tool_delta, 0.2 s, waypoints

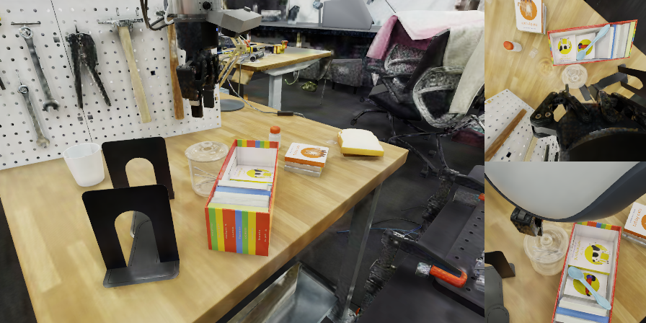R -81 188 559, 0 100 0, -27 0 -96, 55. Camera 382, -1 49 87, 100 1 0

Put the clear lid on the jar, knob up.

R501501499500501500499
